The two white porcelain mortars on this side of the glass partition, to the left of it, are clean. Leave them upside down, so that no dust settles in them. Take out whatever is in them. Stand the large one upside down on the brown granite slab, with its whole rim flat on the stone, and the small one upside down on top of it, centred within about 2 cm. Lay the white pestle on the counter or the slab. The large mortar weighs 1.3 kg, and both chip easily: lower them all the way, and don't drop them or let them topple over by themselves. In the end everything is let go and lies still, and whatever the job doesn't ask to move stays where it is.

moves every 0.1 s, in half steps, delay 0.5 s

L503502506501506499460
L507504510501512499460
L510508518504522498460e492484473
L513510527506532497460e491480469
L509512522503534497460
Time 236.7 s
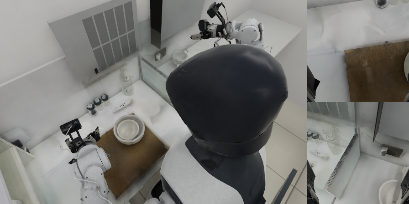C555 R548620449412523542544502590120e631667383 L418677332452554569583505555120e456691229

L512512525504534496465
L510510527506534494481
L512510528504534493492
L513508529503534494500e479488513
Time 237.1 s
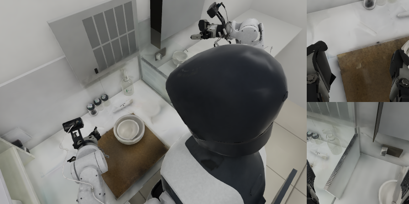C555 R548620449412523542544502590120e631667383 L421678337466553578592502539062e456690227

L518510531503536494500e476486519
L516510529503536494500
L516510529501534493500
L519508532500536494500
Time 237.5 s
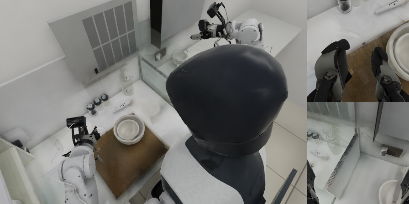C555 R548620449412523542544502590120e631667383 L425680343490551585599498513027e454689226

L522508532498536493500
L523506533497536492500
L525508532496536493500
L526506533494536494500e462456552
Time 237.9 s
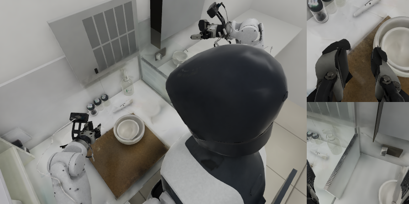C555 R548620449412523542544502590120e631667383 L430682350516549586599493485026e450686232

L530506535491536495500e460446553
L530506529486532497500
L537504530483530498500
L547496526476524499500
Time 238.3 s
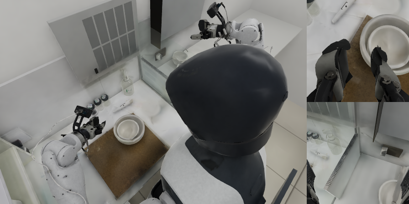C555 R548620449412523542544502590120e631667383 L436684356541549577590488459026e444682242

L550494520469516501500e479436554
L545488510468502502500e475436529
L535490498465490508500
L534486491468486508500
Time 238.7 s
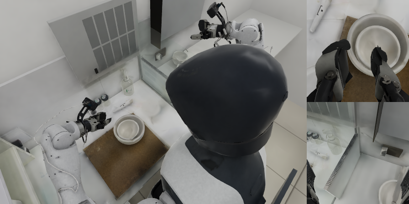C555 R548620449412523542544502590120e631667383 L444685363561553559577480439026e438673254

L534486491469482506500
L534490491470480508500e484450502
L534492491472480506500e484444502
L525498488470478508500
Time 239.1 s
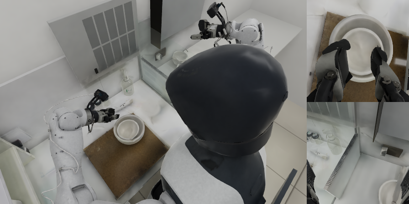C555 R548620449412523542544502590120e631667383 L453684365562566543576465445026e435663263

L528500491472478509500
L531504494473478510500
L532508495473478510500e498450520
L528516497475478512500e499442521
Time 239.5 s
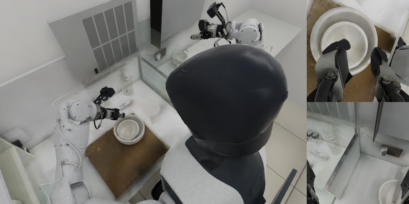C555 R548620449412523542544502590120e631667383 L460682363553577536584458466026e433656265

L520522500476478519500
L521530504478480523500
L521536504479484524500
L520542505478484526500e519452549
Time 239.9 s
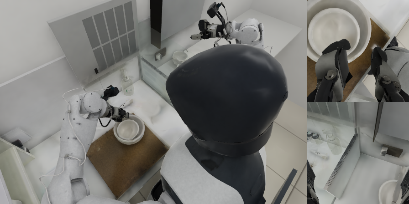C555 R548620449412523542544502590120e631667383 L466683361543586527590458491026e433649268

L517544505479486527500e525446552
L503528506489492520500
L502524504492494511500
L500526506490492513500
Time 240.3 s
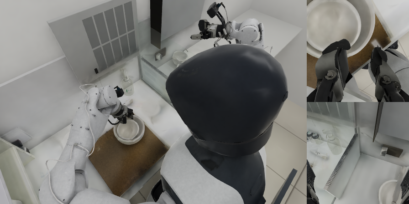C555 R548620449412523542544502590120e631667383 L468688361528594520595470510026e434642274

L506528503490494513500e520466531
L506522503493496510500e519460524
L494516503495496511500
L497508503497496506500
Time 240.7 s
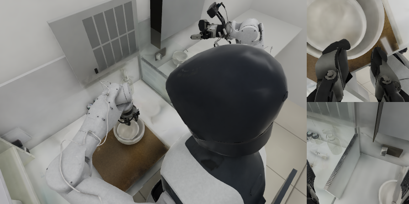C555 R548620449412523542544502590120e631667383 L471696362511599510597487522026e438634283

L500508503497498503500
L500510503e512472511
L501512501497498503500e516466512
L493510502497498509500
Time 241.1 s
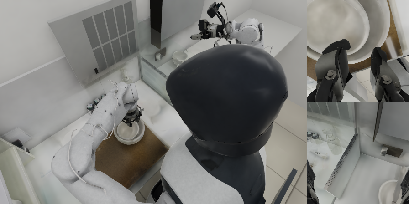C555 R548620449412523542544502590120e631667383 L472700362504600504596495526026e441630288

L497510503497498506500
L499506501
Le506488503
Le504488501
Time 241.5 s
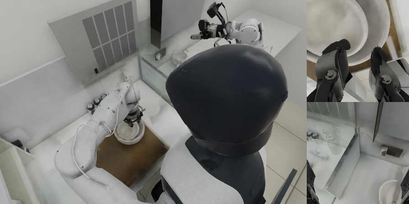C555 R548620449412523542544502590120e631667383 L473702362503600503596497527026e443627290

hold
hold
hold
hold
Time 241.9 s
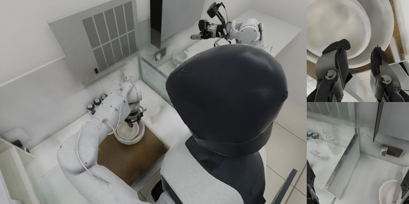C555 R548620449412523542544502590120e631667383 L473703362501600501596499529026e445625291

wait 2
L503508500
L504516498
L507520496
L507516496e507490504
L506516497e509486505
L500516497
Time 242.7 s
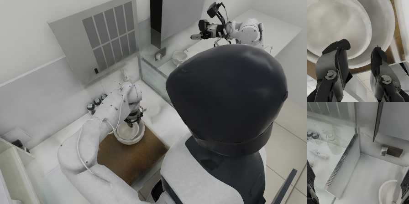C555 R548620449412523542544502590120e631667383 L472704363500600502596499528026e445624291

L504518496
L508520494
L507516496
L506518497
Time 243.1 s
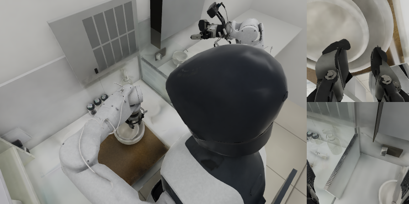C555 R548620449412523542544502590120e631667383 L474707362501600502596499529026e446625292

L501520499e506498506
L500514497e506494506
L496510499
L499514501
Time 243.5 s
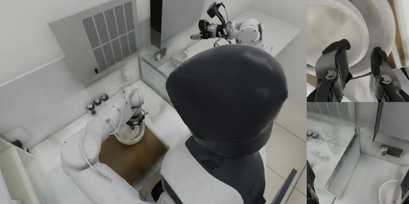C555 R548620449412523542544502590120e631667383 L475710362500600502596499528026e446625293

L500518500
L500516500
L497512500
L496510502
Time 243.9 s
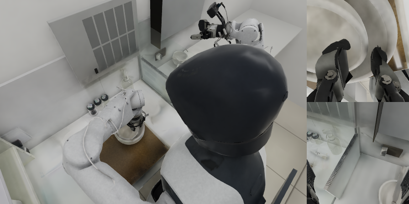C555 R548620449412523542544502590120e631667383 L475713362500600502596499528026e447625293

L493510502
L492510500
L493512499
L492512500e503496503
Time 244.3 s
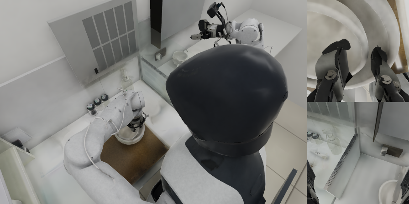C555 R548620449412523542544502590120e631667383 L475716362500600501596499528026e447627294

L493512499e503496503
L493510499
L496506499
L496504499
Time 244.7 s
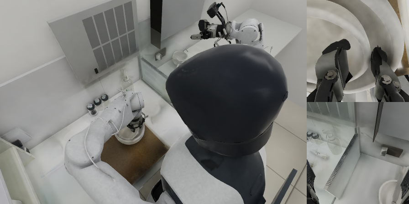C555 R548620449412523542544502590120e631667383 L474718362500600502596499528026e447627294

hold
hold
hold
hold
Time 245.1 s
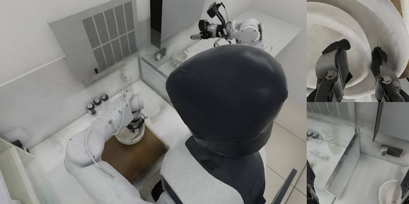C555 R548620449412523542544502590120e631667383 L474720362500600501596499528026e447627294

L497502500500500500474
L497502500500500500474
L497500500500498500483
L499500499500498500483
L499500499500500500482
hold
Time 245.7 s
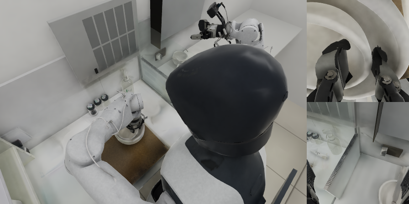C555 R548620449412523542544502590120e631667383 L474720362501600501596499528018e447627294

hold
hold
hold
L500490500
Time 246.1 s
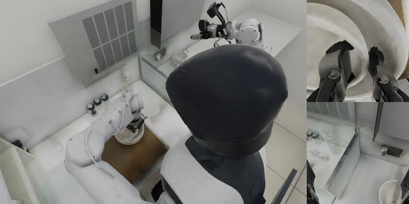C555 R548620449412523542544502590120e631667383 L473720362500600502596499528018e447627294

L500478500
L500442500
L502412504
L502398507
L503398508
L502420507
L499440507504502501490
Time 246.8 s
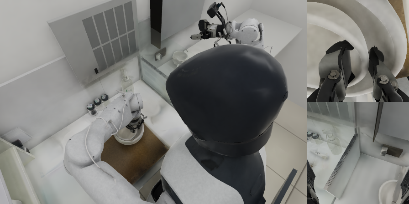C555 R548620449412523542544502590120e631667383 L473716361500600500596499528018e447624293

L492456506
L489464506507502501490
L479470508509502503490e501472482
L475474506509504503490e501470482
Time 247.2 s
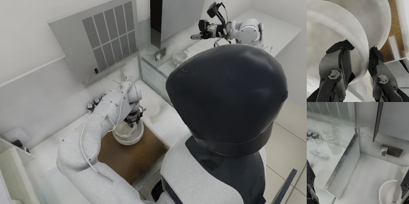C555 R548620449412523542544502590120e631667383 L472698361500600501596500528018e447616290

L463478506510506504490
L456484508511506505490
L448490511514506505490
L442494511514508505490
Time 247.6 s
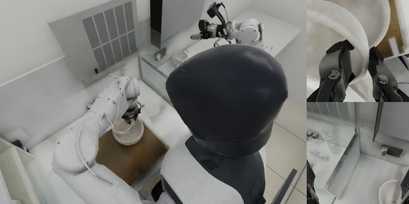C555 R548620449412523542544502590120e631667383 L469692362499600504596500527018e447611287

L438502510513506504490
L439510511510506504490
L439518511506506503490
L438522513504506501490
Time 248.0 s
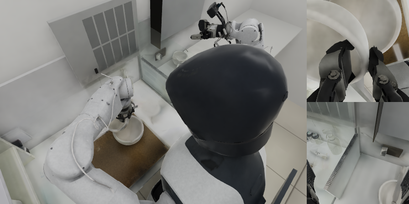C555 R548620449412523542544502590120e631667383 L460689363496599512597501523018e445609283

L438530513501504501490
L439534514499504501490
L461524512
L466528512497500503490e498530517
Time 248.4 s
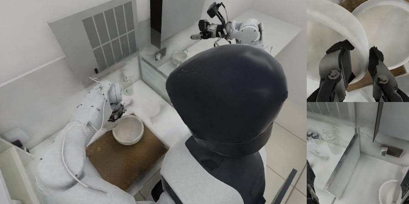C555 R548620449412523542544502590120e631667383 L447692365493598519598503518018e442611279

L458536515494502503490e502538527
L469532512
L471534513493498502490
L466544512489496506490
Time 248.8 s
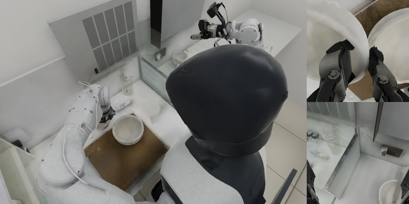C555 R548620449412523542544502590120e631667383 L436698367493598518599504515018e440615280

L468552511486492506490
L473554508485492505490
L487532507492496503490
L493528507494496503490
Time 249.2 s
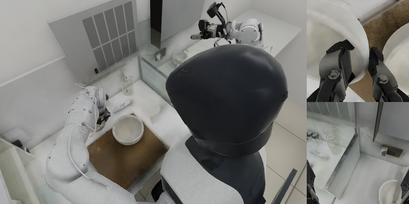C555 R548620449412523542544502590120e631667383 L427706368491599513599507515018e442623286

L492530509494496503490
L494534506493496502490
L499518504
L500512506
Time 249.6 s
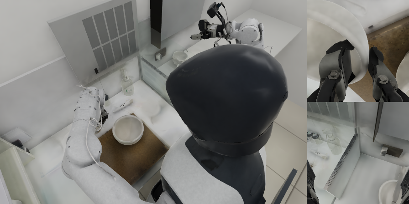C555 R548620449412523542544502590120e631667383 L421716369487599504598512519018e446630294

L500514506499500501490
L502516507
L503512506
L503504506
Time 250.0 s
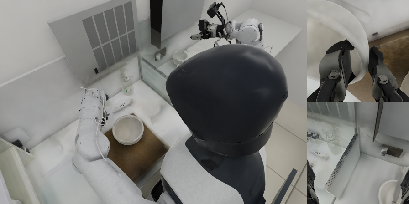C555 R548620449412523542544502590120e631667383 L419723369486599499597514521018e450636298

L502504507
L502506507
L503508506
L503506506
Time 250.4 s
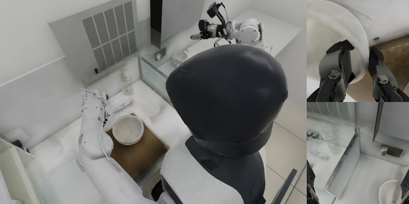C555 R548620449412523542544502590120e631667383 L419726369485599498597515521018e451639300

L506506506
L506504503
L506502503
L506502503e509498508
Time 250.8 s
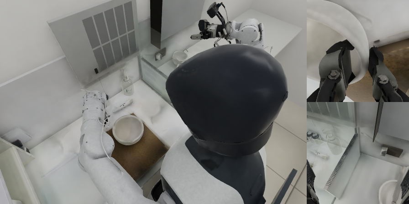C555 R548620449412523542544502590120e631667383 L418727369485599498596515522018e452640300

L506502503e509498508
L506502503
L506502503
L506502503
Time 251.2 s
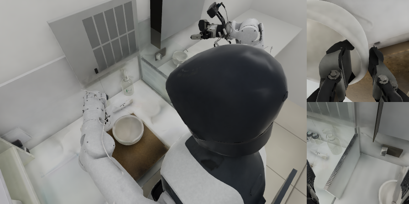C555 R548620449412523542544502590120e631667383 L418728370485599498596515522018e452640301

L506502503
L506502503499500499523
L506502503499500499523
L506502503500500500519
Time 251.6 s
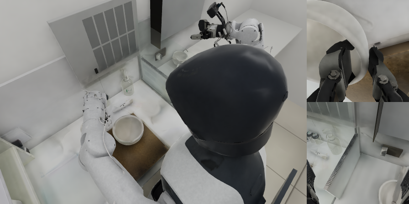C555 R548620449412523542544502590120e631667383 L418728370485599498596515521018e453640301

hold
hold
hold
hold
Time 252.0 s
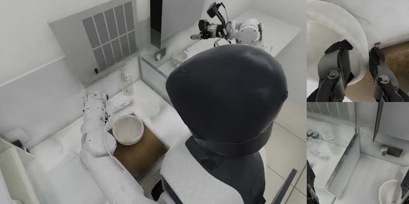C555 R548620449412523542544502590120e631667383 L419728370485599498597515521036e453640301

hold
hold
hold
hold
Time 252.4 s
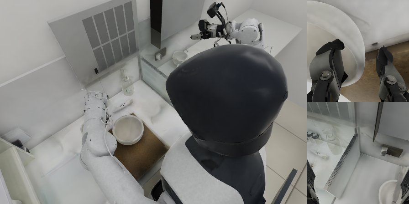C555 R548620449412523542544502590120e631667383 L419728370485599498596515521040e453639301

L503482500500500500506
L507466501500500500506
L514430503501498499500
L521402504
L531400508507496498500
L543414508511492500500
L558446503509496505500
L568472501507500510500
L561490497504502507500
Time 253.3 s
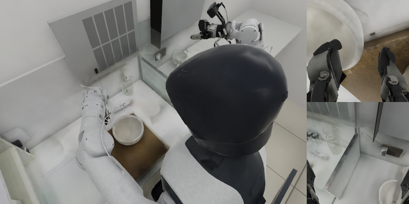C555 R548620449412523542544502590120e631667383 L421716370485599497596515523045e451632299

L558492495502502504500
L565496493500500503500
L575498494499502504500
L555498497
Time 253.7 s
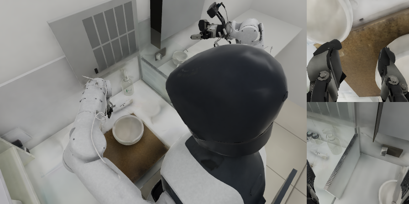C555 R548620449412523542544502590120e631667383 L432704371481598503594517528045e450620295

L556496496499504499500
L565496493
L578496491497504497500
L555498495
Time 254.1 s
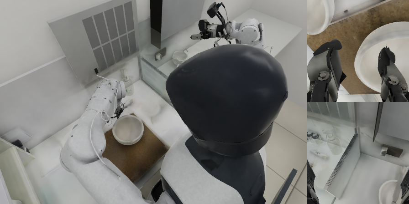C555 R548620449412523542544502590120e631667383 L444703369478598503593520529045e451616295

L554498493497502497500
L566498491497502494500
L576498490496504493500
L555498492e521486512
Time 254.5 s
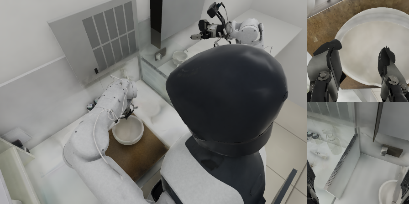C555 R548620449412523542544502590120e631667383 L457702368479598502594520528045e453614296

L545502493497502497500e523486511
L535504495
L534506494499502499500
L530504495
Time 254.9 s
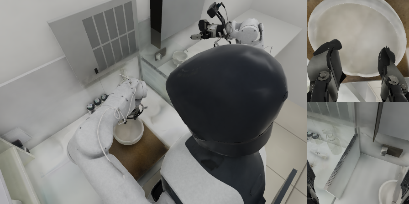C555 R548620449412523542544502590120e631667383 L469702367482598500595517527045e456613298

L525504497
L523504497499502499500e516490507
L520502497e519488507
L507500498
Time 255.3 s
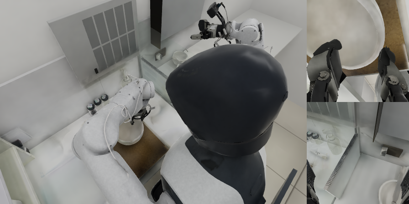C555 R548620449412523542544502590120e631667383 L476702365483599498595516526045e459612300

L507504498
L510508498499502499500
L514510497
L511508497e511494505
